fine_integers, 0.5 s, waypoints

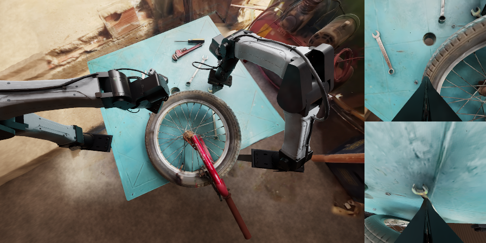R 297 -138 25, -31 20 -93, -19 -97 -15, 0. L 192 105 113, 37 -11 -92, -38 -93 -4, 0. Camera -11 -45 632, 23 7 -97, 10 -99 -5
29652,-13779,2507,-29110,2445,5012,0,19235,10468,11301,29868,-5972,6052,0

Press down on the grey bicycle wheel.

29417,-12763,2094,-29135,2271,4432,0,17546,8863,9178,29700,-6627,5080,0
